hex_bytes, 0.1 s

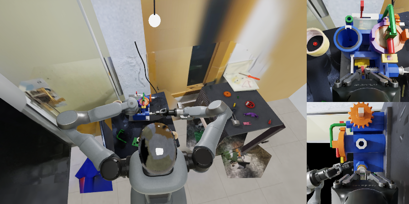R -27 1161 638, -100 -1 -2, -1 100 -2, 12. L -157 1133 633, 2 93 36, 100 -3 2, 8. Camera 1247, -2 84 54, 100 2 0

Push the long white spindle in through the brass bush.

7FB7FB8017FE83C8D8FFF800800800800800800FFF
